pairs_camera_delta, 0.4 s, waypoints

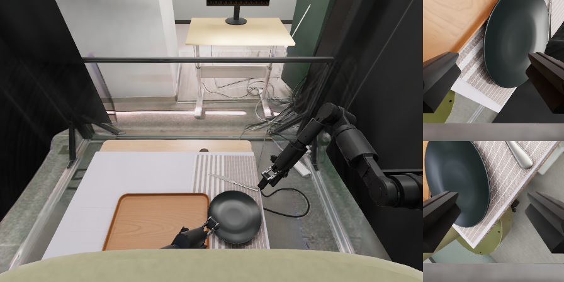R 214 174 784, -45 78 44, 73 3 69, 66. L -5 311 662, 41 21 89, 53 -85 -5, 67. Base. Camera 792, 0 -67 -74

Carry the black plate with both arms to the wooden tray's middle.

R: position x=-2 y=+3 z=+2 rotation rx=+0.0 ry=-0.4 rz=-0.1 grip=-1 | L: position x=+0 y=+3 z=+3 grip=-1
